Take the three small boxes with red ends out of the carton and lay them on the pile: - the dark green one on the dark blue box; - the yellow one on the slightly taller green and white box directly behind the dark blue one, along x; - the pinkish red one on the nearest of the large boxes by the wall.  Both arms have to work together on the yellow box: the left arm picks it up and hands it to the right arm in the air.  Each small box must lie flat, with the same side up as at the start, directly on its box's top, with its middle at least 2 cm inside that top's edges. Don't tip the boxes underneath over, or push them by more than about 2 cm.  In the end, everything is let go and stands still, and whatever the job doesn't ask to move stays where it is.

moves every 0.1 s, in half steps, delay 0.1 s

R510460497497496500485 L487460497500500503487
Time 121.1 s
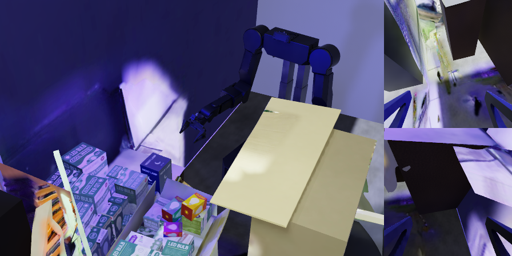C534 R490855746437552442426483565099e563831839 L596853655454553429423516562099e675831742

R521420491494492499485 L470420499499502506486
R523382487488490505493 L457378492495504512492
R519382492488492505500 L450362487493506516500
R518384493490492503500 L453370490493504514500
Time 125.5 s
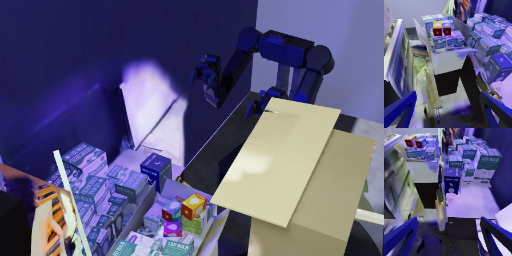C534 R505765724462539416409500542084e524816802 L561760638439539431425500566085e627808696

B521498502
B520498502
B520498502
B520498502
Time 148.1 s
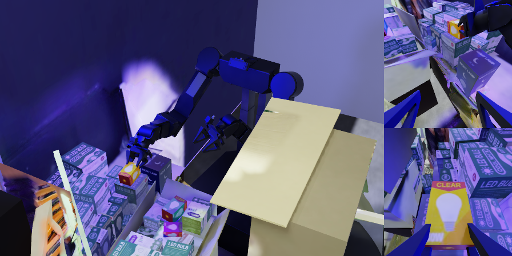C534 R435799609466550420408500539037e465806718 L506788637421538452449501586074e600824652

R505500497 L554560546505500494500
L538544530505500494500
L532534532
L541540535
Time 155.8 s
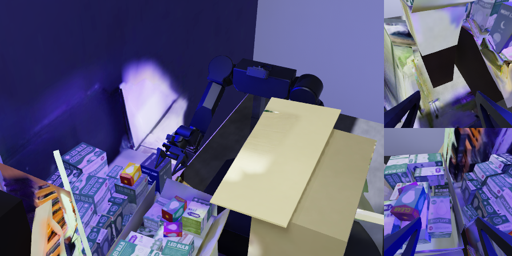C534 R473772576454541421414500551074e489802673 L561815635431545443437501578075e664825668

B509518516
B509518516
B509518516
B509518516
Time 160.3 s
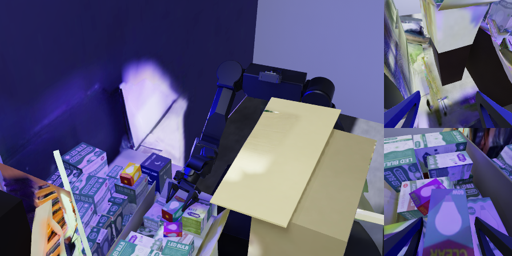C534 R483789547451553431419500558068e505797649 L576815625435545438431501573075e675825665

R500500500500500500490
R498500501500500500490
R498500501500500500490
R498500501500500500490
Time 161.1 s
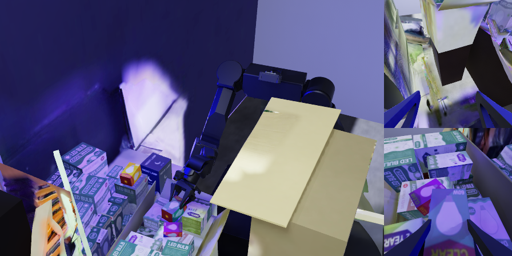C534 R482789547451553431419500558041e504797649 L576815625435545438431501573075e675825665

R500502500500500500495
R500500500500500500495
R508460514493488505495
R514420529487476510505
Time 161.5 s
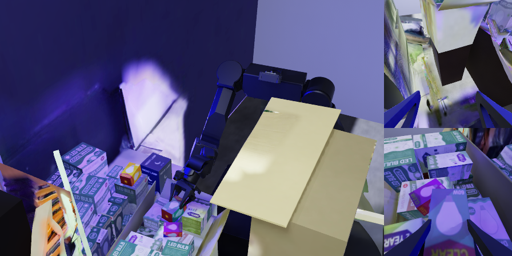C534 R483788547453554430417500555041e502797651 L576815624435545438431501573075e675825665

R510404561480478510500
R512426582483484507500
R510470587491492504500
R502492584494498502500
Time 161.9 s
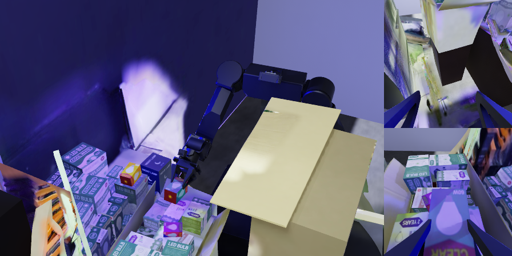C534 R485772560459544420411499545041e496799658 L576815624435545438431501573075e676825665

R497498577
R496498580496502500500
R496496580
R498498579494502502500
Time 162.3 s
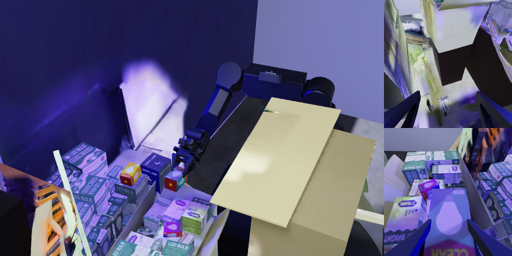C534 R484772572459544420411499545042e492804667 L576815624435545438431501573075e676825665

R496498580494504502500
R495500582
R496496580
R494496580494502502500
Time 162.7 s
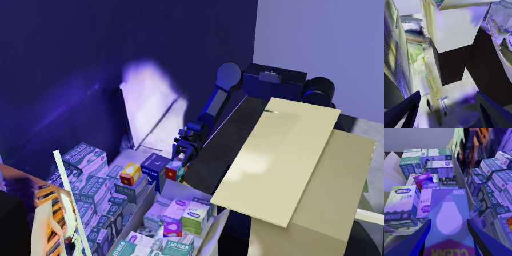C534 R483772586458542420411499546042e490808676 L576815624435545438431501573075e676825665

R497498581
R499504581497502499500
R499498581
R499498581496502502500
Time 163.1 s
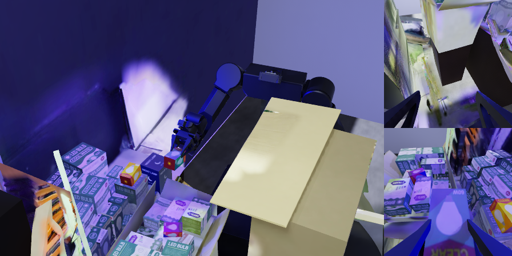C534 R482771601456541420412499548042e487810687 L576815624435545438431501573075e676825665

R497498581
R489510578500502500500e479500580
R480514577e475494591
R477520575503504501500
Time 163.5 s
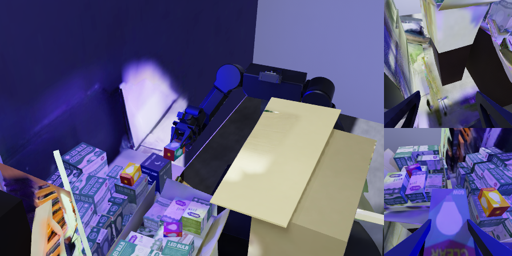C534 R480771615456540420412500548042e483811700 L576815624435545438431501573075e676825665

R470530564504504498500
R466538553505500496500
R455544553507504497500e482476603
R452544552508504499500e484470602
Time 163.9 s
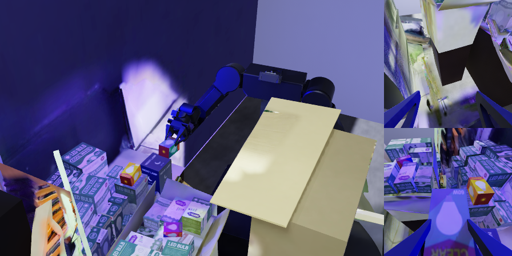C534 R474777626456543421413501548042e481809718 L576815625435545438431501573075e676825665

R453548550511502500500
R451550549509504496500
R455558543510504494500
R458558539509506496500
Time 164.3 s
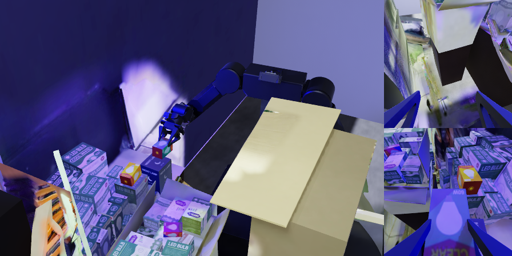C534 R465785634458547422412500548042e480805736 L576815625435545438431501573075e676825665

R467554531507504497500
R474548526507504497500
R480530519506504498500
R488528514506502498500
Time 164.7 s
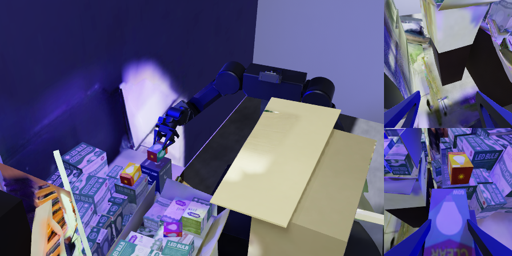C534 R461792638458549424413500549042e482804743 L576815625435545438431501573075e676825665

R491528510
R494532511
R494532511505502496500
R496530510505502496500
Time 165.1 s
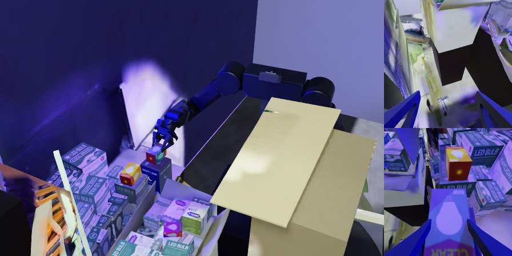C534 R459796638458550425413499549042e483804745 L576815625435545438431501573075e676825665

R495528509
R498528510
R498528510
R499524509
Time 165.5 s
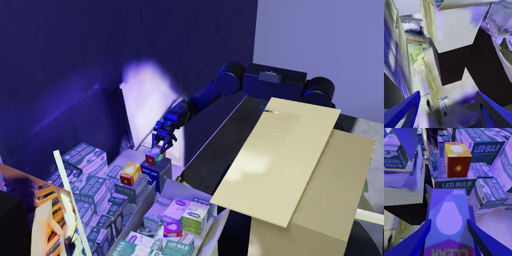C534 R458798639458551425413498548042e483803746 L576815625435545438431501573075e676825665

R499518509
R501514508
R501514508
R503514507
R503514507
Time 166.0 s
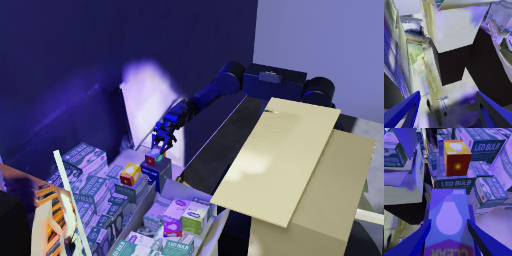C534 R458799639458552426413498549042e484803746 L576815625435545438431501573075e676825665

R502512506
R499504503
hold
hold
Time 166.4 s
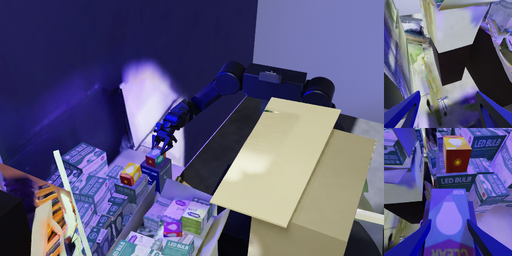C534 R459800640458552426413499549042e484804747 L576815625435545438431501573075e676825665

hold
R500502500500500500533
R500502500500500500533
R500502500500500500522
R500502500500500500505
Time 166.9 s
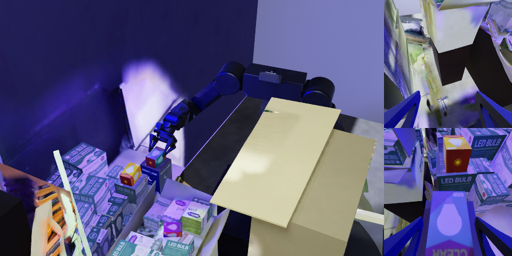C534 R459800640458552426413499549073e485804747 L576815625435545438431501573075e676825665

hold
hold
hold
R506458508502500499511
R513416516502500499511
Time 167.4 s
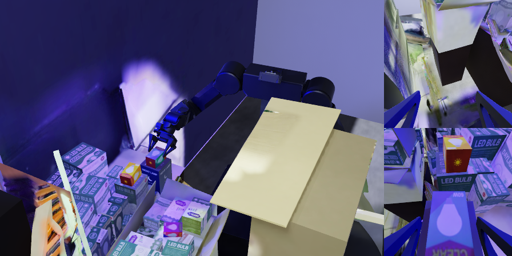C534 R458801641458554427413500550076e484804746 L576815625435545438431501573075e675825665

R524380475494490507506
R525376435491482510500
R527420419495480504500
R523452425499484503500
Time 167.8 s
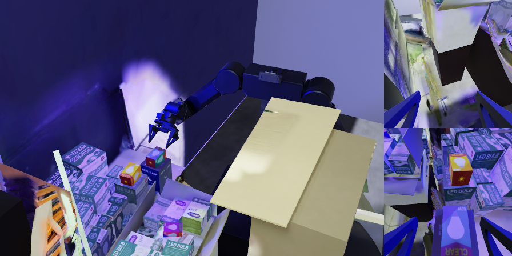C534 R463783634463554424410500544084e475799736 L575815625435545438431501573075e675825665

R516474430503486501500e454462432
R513472427501486502500e455456434
R510470431506486504500
R510468431503488501500
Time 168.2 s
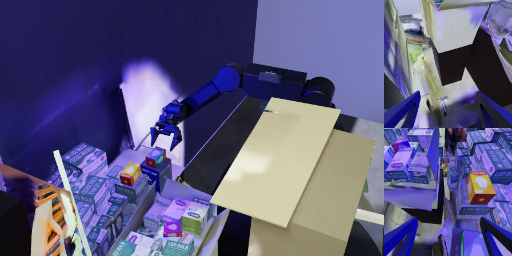C534 R466779620470556423407499536084e468794721 L575815625435545438431501573075e675825665

R511468428500488500500
R519476427503486497500e478466431
R519476427503486497500e477458434
R510468431503488501500
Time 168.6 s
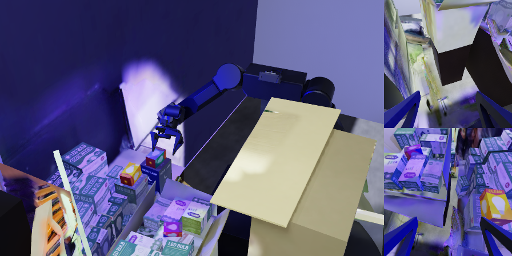C534 R469775608477557421404500528084e465790709 L575815625435545438431501573075e675825665

R510472431503488501500
R518474428501488497500
R517482426503488497500e493462436
R514486425504488498500e492456438
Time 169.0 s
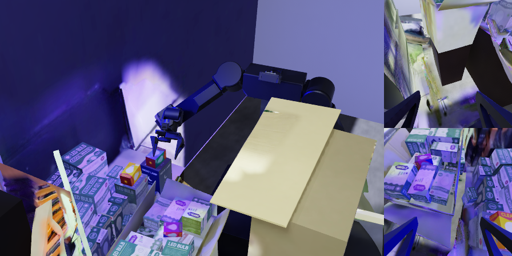C534 R472771595484558420402500520084e464785696 L575815625435545438431501573075e675825665

R508488430505490502500
R510496426504492498500
R513504423506492498500
R512506426506492500500
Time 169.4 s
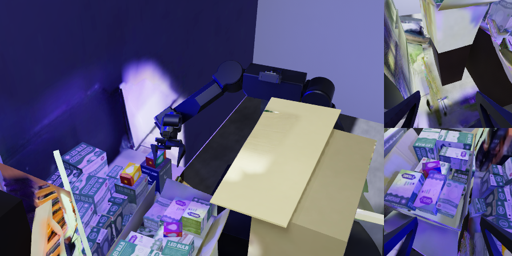C534 R475771579491561422401500512084e465779683 L575815625435545438431501573075e675825665

R509502427504492500500e508464442
R506502426504494500500e511462443
R505504429506494500500
R509504427506492500500
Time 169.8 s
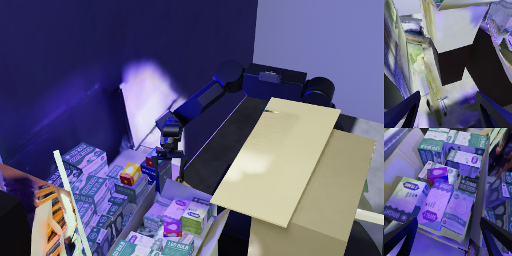C534 R477773566495563423400500507084e467776673 L575815625435545438431501573075e675825665

R509506427506494500500
R504504431506496498500
R501498456
R499498466504498498500
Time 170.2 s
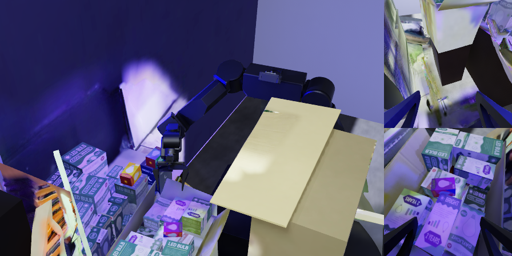C534 R479775553499566425400500502084e472771662 L575815625435545438431501573075e675825665

R499496466
R504492464503498501500
R505488470501496502500
R501488476
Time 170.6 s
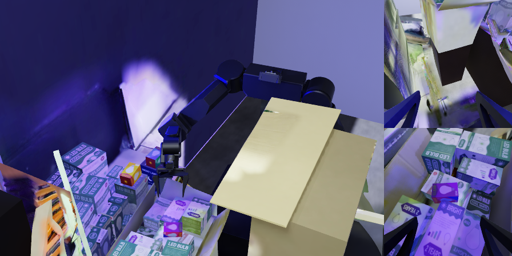C534 R480777547501568426400501499084e475768657 L576815624435545438431501573075e675825665

R497490482501500502500
R501490482501498502500
R503484481
R501484482500498500500
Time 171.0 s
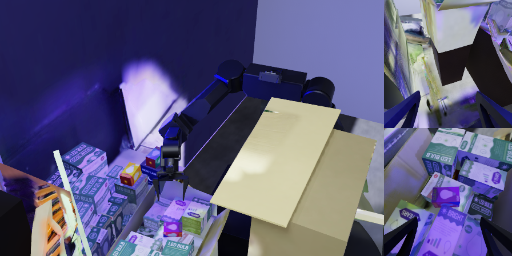C534 R480778543502568427400501498084e477766654 L576815624435545438431501573075e675825665

R502484484
R500484489
R501484493
R500482496
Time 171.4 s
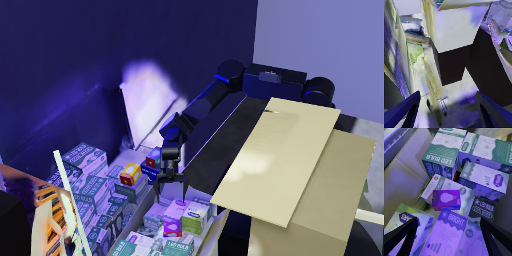C534 R480779541503569428400501498084e478765652 L576815624435545438431501573075e675825665

R501482497
R503480497
R503480497
R503482497
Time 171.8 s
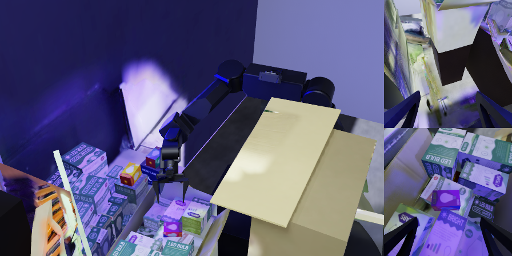C534 R480777541502569427400501497084e478764652 L576815624435545438431501573075e675825665

R502492499
hold
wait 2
R502522480504500500500
R505544459509500501500
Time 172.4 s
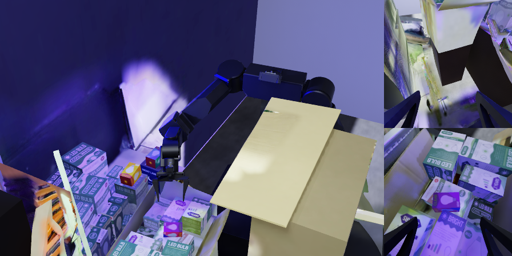C534 R481777540503568427400501497084e478763651 L575815624435545438431501573075e675825665

R504544462511502500500
R496548469512504502500
R488548470508504503500
R490548470510504502500
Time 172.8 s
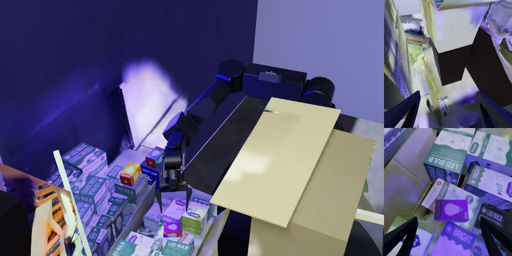C534 R483785532503572430400500496084e485758643 L576815624435545438431501573075e675825665

R493532483509504501500
R488528492506506500500
R486528493
R491532493
